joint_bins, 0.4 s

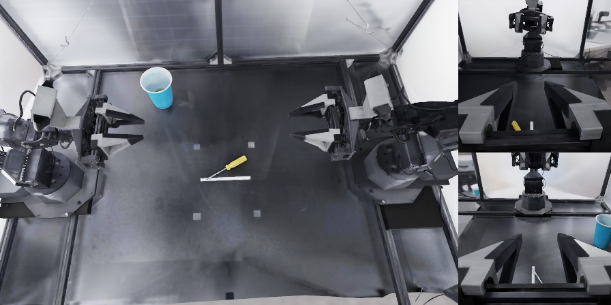R joints -3 -48 65 -1 -12 -2, 12 -151 305, 2 100 -8, 100 -2 5, 40. L joints 0 -54 67 1 -12 0, 8 172 315, 2 -100 -2, -100 -2 2, 30. Camera -290 -3 847, 41 -1 -91, -4 -100 0

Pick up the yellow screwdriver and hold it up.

125 165 106 134 154 107 177 128 127 122 127 146 129 132
